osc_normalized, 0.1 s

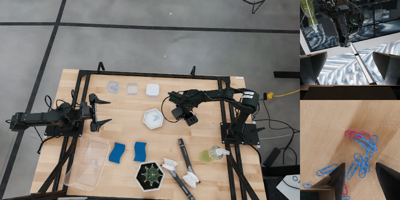R 109 -184 14, 0 0 -100, 86 50 0, 36. L 37 219 202, 17 -99 3, 97 17 17, 80. Camera -253 18 1052, 39 0 -92, 5 -100 2

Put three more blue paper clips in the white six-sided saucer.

[0.000, 0.000, 0.000, 0.000, 0.000, 0.000, 0.13, 0.000, 0.000, 0.000, 0.000, 0.000, 0.000, -1.00]
